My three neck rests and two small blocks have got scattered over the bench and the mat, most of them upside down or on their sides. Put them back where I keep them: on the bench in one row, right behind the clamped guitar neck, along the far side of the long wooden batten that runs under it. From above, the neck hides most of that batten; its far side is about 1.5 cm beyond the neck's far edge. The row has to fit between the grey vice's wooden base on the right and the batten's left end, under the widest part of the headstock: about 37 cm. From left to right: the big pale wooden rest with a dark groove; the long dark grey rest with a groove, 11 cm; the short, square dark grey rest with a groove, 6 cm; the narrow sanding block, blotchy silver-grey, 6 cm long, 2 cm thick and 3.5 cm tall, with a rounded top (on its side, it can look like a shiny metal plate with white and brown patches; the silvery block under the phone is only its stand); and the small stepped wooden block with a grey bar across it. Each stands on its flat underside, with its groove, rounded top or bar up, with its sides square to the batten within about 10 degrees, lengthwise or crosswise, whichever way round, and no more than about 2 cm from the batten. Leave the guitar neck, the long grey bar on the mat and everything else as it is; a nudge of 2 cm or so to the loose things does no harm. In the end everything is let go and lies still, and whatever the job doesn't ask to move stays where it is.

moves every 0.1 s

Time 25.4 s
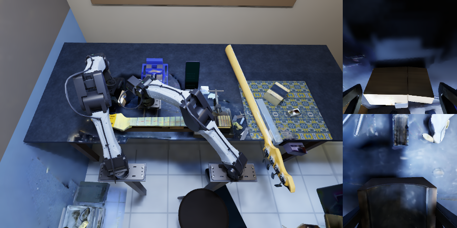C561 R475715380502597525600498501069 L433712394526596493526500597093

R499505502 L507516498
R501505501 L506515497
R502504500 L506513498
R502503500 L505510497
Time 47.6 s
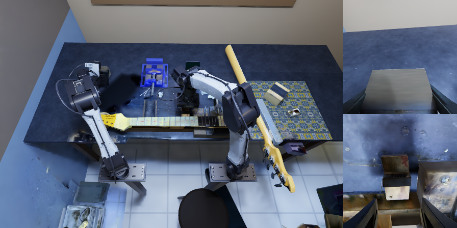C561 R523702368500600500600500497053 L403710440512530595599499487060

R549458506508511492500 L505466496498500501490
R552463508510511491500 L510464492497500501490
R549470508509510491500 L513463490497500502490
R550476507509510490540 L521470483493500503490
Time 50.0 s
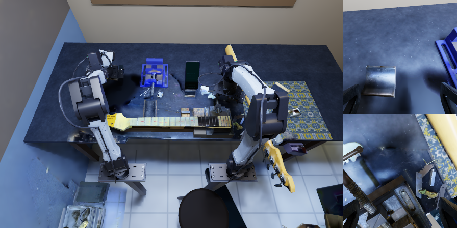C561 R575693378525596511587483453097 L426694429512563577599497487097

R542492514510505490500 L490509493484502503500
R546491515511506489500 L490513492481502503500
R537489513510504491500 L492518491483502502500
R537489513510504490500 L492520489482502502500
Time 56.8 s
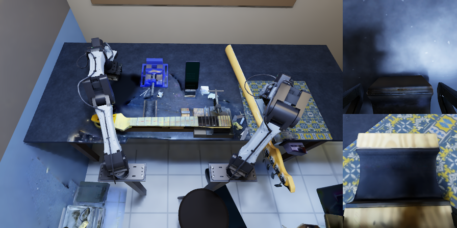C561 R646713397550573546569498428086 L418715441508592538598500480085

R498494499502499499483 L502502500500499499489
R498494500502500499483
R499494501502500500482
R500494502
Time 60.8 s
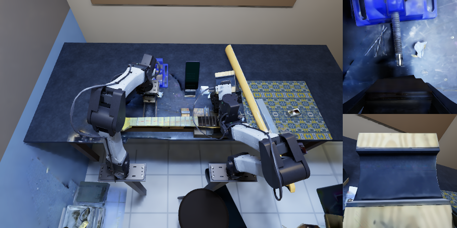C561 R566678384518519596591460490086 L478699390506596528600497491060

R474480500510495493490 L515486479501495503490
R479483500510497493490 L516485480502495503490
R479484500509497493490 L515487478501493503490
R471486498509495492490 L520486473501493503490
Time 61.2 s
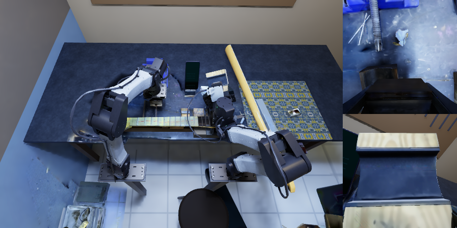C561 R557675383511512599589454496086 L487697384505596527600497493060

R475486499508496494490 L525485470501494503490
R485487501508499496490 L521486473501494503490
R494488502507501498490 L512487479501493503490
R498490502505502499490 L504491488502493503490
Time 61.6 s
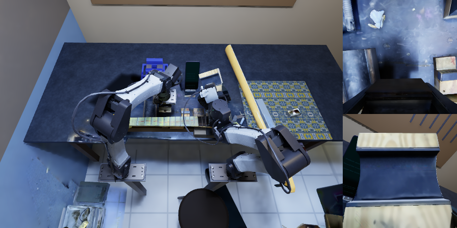C561 R551674383506508600586449499086 L497696375504597525600497494060

R499492501504502500490 L499494494503494503490
R500494502504502500490 L496498500504495503490
R500494502504502501490 L494503502503497503490
R500494502503502501490 L494505503503498503490
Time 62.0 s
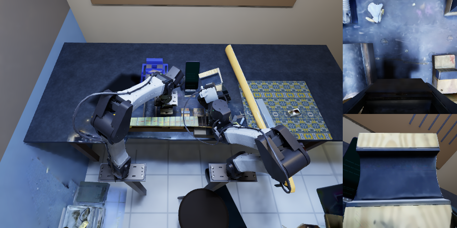C561 R551673383506506600586449498086 L498698373503597525600498498060

R500496502503502501490 L495505504504498503490
R499496502 L495506505503499503490
R499496501 L495505505503499503490
R499496501 L496505505503499503490
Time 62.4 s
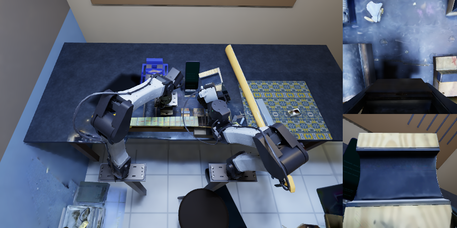C561 R551673383508505600586449496086 L498699374503597526600497498060

R500496501 L495508505502499503490
R500498501 L495507504502499504490
L495505503502499504490
L494502503502499504490
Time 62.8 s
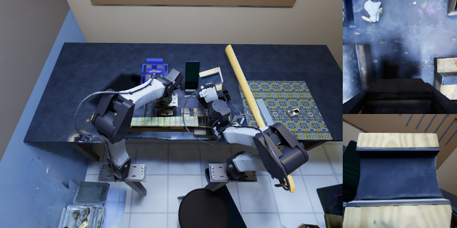C561 R551672383508503600586449495086 L498701374503597526600497498060

L494501503502499504490
L494501503502499504490
L494501503502499504490
L495501502502499503490
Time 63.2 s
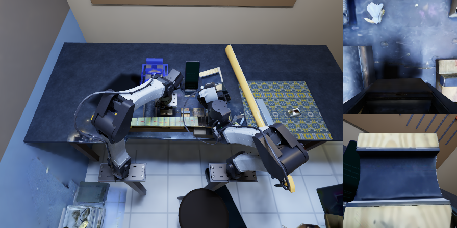C561 R551672383508504600586449495086 L498701375502596527600498499060

L496501501
L498501500
hold
hold
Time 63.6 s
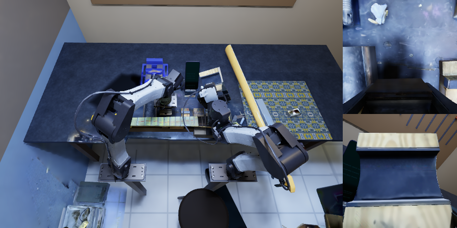C561 R551672383508504600586449495086 L497701375500596528600500499060

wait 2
L500502500
L500505500500501500490
L500512500
L501517499
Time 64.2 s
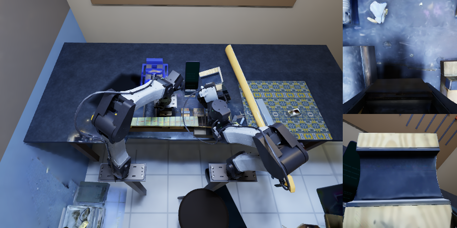C561 R551672383508503600586450495086 L497703374500596528600500499060

L501522499
L502524500
L502522501
L503519503
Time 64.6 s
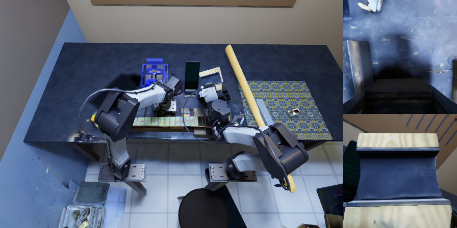C561 R551672383508504600586449495086 L496711373499596526600501499060

L503514504
L504511504
L503507503
L503505502
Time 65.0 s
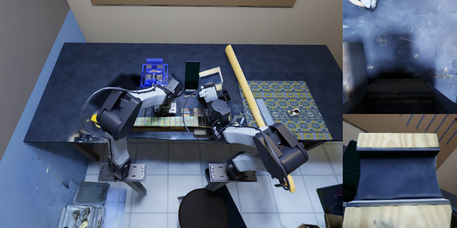C561 R551672383508504600586449495086 L497715373500596528600501499060

L502503502
L501502502
L500502501
hold
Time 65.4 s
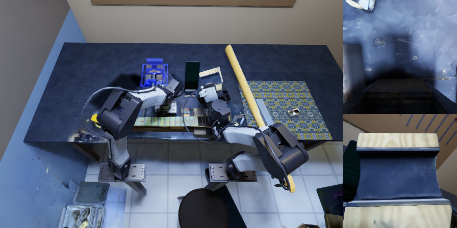C561 R551672383508504600586449495086 L497715374500596528600500499060

hold
hold
L499501499499501500514
L500501500499501500510
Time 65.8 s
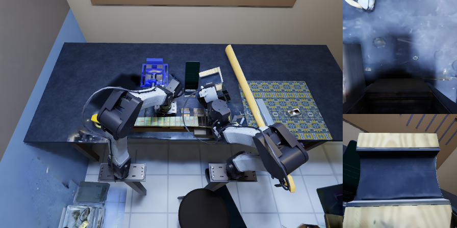C561 R551672383508504600586449495086 L497715374500596528600500499065

L500497500499500500508
L500494500
L500478500
L500463501
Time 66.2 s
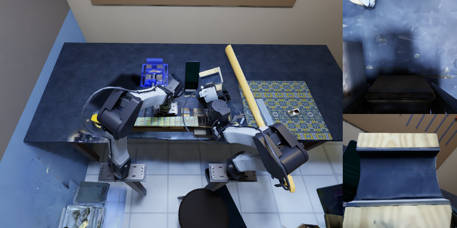C561 R551672383508504600586449495086 L497715373499596527600501499070

L501463502
L502455502502500498500
L501451499501501497500
L502447499501501497500
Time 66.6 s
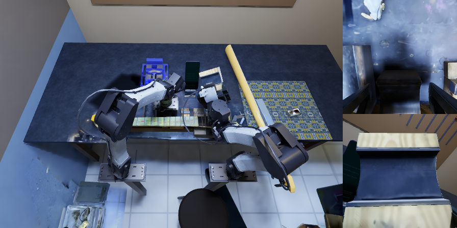C561 R551672383508504600586449495086 L497704375500596527600501499070

L507443501502501494500
L510443499501502492500
L513444499501502490500
L510456497500502492500
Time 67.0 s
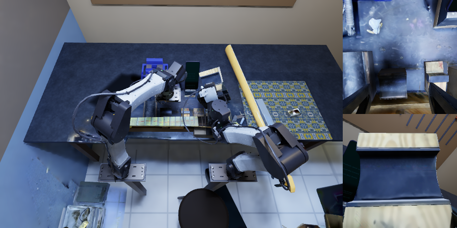C561 R551672383508504600586449495086 L500692377505595530600496498070

L512457497501502490528
L516456497501502488528
L521448500502502485516
L518454500503502486500
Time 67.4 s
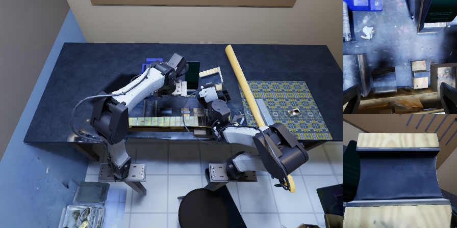C561 R551672383508504600586449495086 L505682378512594531599488496097

L520454499503502485500
L521456498502503484500
L527449501503503481500
L522456501503502484500
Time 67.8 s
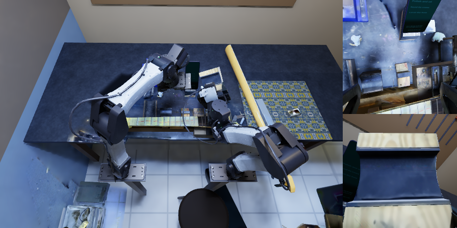C561 R551672383508504600586449495086 L511669380527590534596474493097

L524460501502502482500
L527461501502503481500
L529460502503503480500
L535457506505504477500
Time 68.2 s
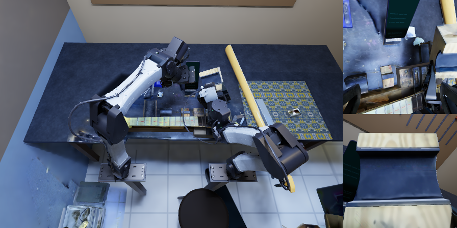C561 R551672383508504600586449495086 L516662381537586535593463492097

L540458508505504474500
L535465507505504478500
L537467508506504477500
L537470508506504477500
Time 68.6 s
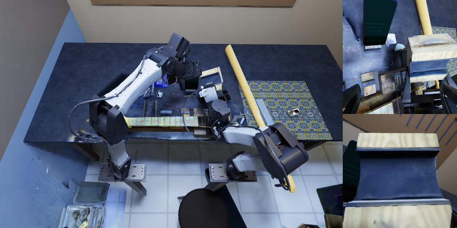C561 R551672383508504600586449495086 L525655383554576537584446488097

L532475506505504480500
L527482505504504484500
L523485504503503487500
L522490506503502491500
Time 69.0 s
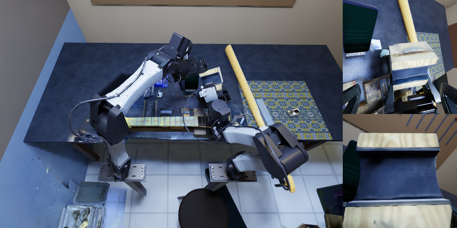C561 R551672383508504600586449495086 L530652385562568539577438486097

L521495506503502493500
L518497506502502495500
L515495507502501496500
L514493507503501496500
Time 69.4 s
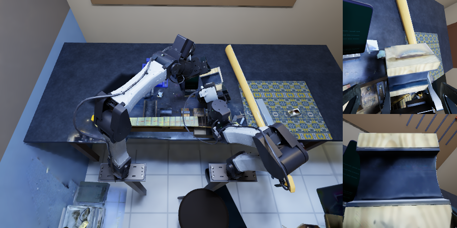C561 R551672383508504600586449495086 L534654387563567538576436486097

L512488505503501496500
L513485505504501495500
L512483507505500495500
L511484507505500495500
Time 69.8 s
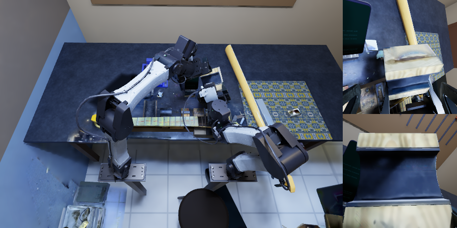C561 R551672383508504600586449495086 L536656388563568538576437486097

L510485506504500496500
L509484504504501496500
L508483503504501495500
L507483502504501495500
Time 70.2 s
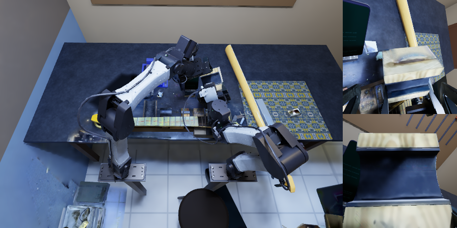C561 R551672383508504600586449495086 L537656388563567538576437486097

L507484502504501496500
L506485502503501496500
L505487501503501497500
L502493501
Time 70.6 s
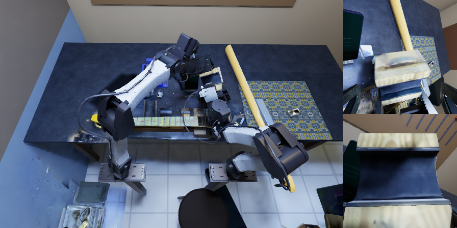C561 R551672383508504600586449495086 L538652389565564541574435484097

hold
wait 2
L505502499499500500500
L510504499
L515507500498501500500
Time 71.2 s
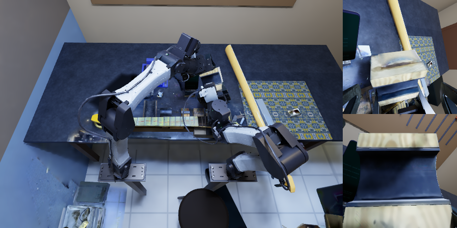C561 R551672383508504600586449495086 L540652389566563540573434483097

L516512503
L514514506
L513514507
L513512508499498501500
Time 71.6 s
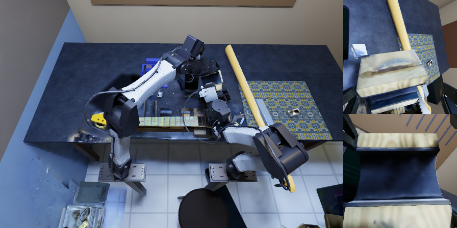C561 R551672383508504600586449495086 L545655390566564538573434484097

L513511508499498502500
L510513509499496507500
L507515508498495510500
R497500500 L504514505498495510500
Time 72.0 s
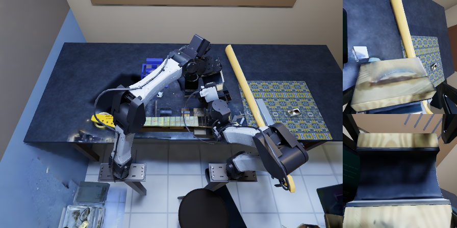C561 R552672383510504599586449493086 L548658393561568540577438487097

R496500500 L501514503498496510500
R496500500 L499515503498496510500
R496500500 L499516503497495511500
R496500500 L499515502497496509500
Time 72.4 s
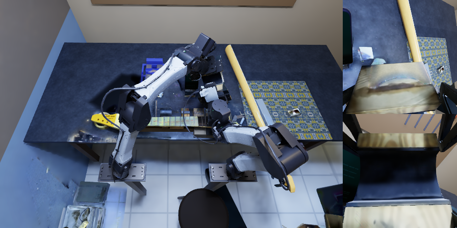C561 R552672383510504599586449493086 L549659394556572541582443490097

R497500500 L499516501497496509500
R498500500 L498516501497496509500
L499515500497497508500
L498514500497498507500
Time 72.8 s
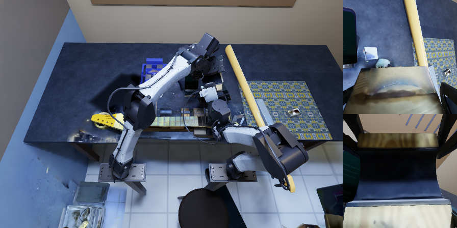C561 R551672383508504600586449495086 L549661395549576542586449493097

L498512498498499505500
L498511498498499504500
L498510498498499503500
L498510498498500503470
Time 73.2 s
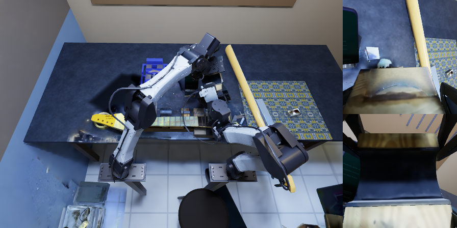C561 R551672383508504600586449495086 L548662395547577543587451494091

L499510498498500503470
L501507498498501501482
L502506497498501501483
L502506497498501501483
L501506497
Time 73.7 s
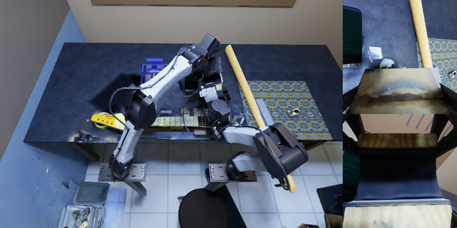C561 R551672383508504600586450495086 L548663395546578543587452495085

L501505498
L501504497
L501504498
R500498500 L501503498
R500498500 L501503498
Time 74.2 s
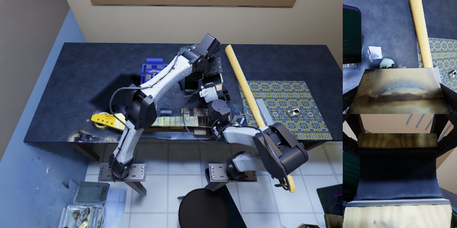C561 R551673383509505600586450495086 L548663395546578542587452495085

R500498500 L500503498
R499497500 L500503498
R499497500 L500503498
R499497500501499500514 L500503498
R500497500501499500513 L500503498
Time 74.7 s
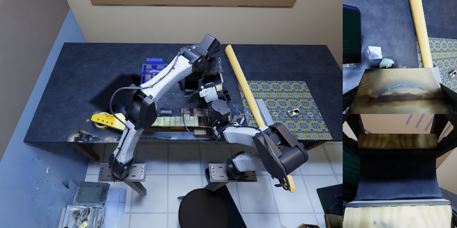C561 R551673383509504600586450495087 L548663395546578542587452495085

R499497496501499500511 L500502498
R502505491 L498493503
R502510476496502499500 L494482509505497497490
R503514464495503499500 L495480510506497496490
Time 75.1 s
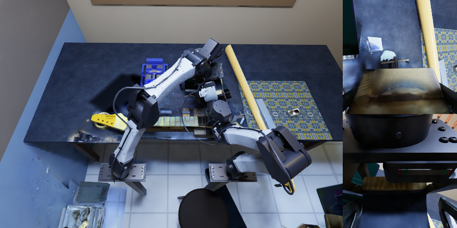C561 R547665380503496600588453496097 L550669392544582536589454495085

R507522460492505497500 L496480509506498496490
R513529465489507496500 L497480508505498497490
R527537479484509495500 L493480507504498497490
R537542489480509494500 L490482505503499498490
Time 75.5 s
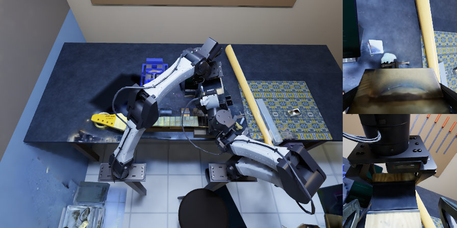C561 R548662370502494600589455495097 L549668394544581538589454496085

R546546496476508495500 L478489502499500501490
R547551499473506496500 L466499498496501504490
R535551499473502497500 L466507495494503505490
R529548499473499499490 L462514491491504507490
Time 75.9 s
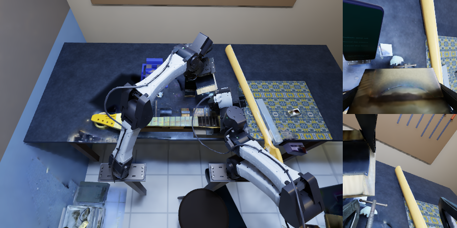C561 R563665371511506599588453493096 L539666396542582539589455498085

R528545499473498500490 L462515490490505507490
R532543498473499502494 L459517487488506508490
R522539496477499502500 L470513487490505506490
R520538495478498503500 L469513486490506506490
